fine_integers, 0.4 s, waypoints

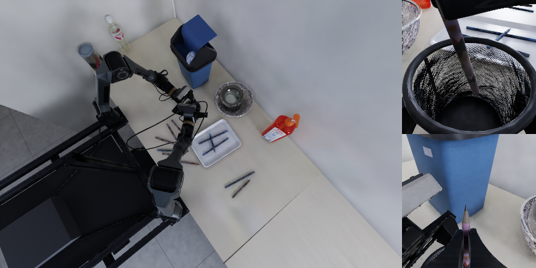R 386 53 154, 69 66 -28, 70 -72 1, 6. L 373 64 67, 23 -88 -41, -97 -26 0, 86. Camera 191 -265 911, 16 21 -97, 79 -61 0
38614,5341,15418,-20445,-8394,-15470,643,37311,6359,6718,17416,-13374,11201,8590

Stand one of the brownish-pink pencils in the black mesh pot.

38313,5439,12637,-20416,-8330,-15462,0,37303,6349,6723,17410,-13347,11217,6970
